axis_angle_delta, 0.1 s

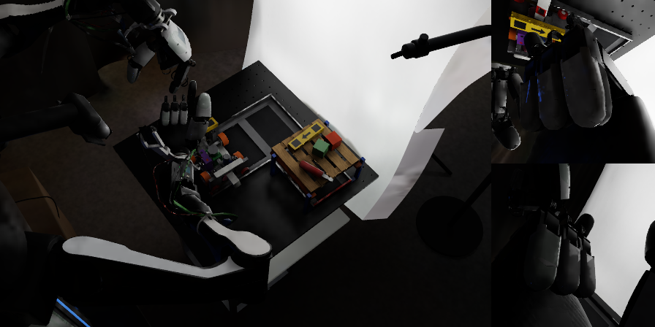R 400 61 261, 87 3 49, -21 -88 43, 58, tips 35 112 72, 37 30 79, 23 74 6, 39 72 -7, 54 70 -20. L 369 200 195, -69 -48 -54, 72 -39 -57, 87, tips 30 -130 77, 33 -17 81, 19 -74 13, 34 -73 0, 48 -73 -14. Camera 27 -540 1142, 33 39 -86, 76 -65 0

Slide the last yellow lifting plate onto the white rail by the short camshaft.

right position: 1.3 -1.5 0.5; rotation: -0.46 -0.88 -0.14 17.6; gripper: 6.5; thumb: 0.0 -0.1 0.0; index: 0.0 0.1 0.0
left position: 0.0 0.0 0.0; rotation: 1.00 -0.05 0.00 0.1; gripper: 9.2; thumb: 0.0 0.0 0.0; index: 0.0 0.0 0.0; ring: 0.0 0.0 0.0
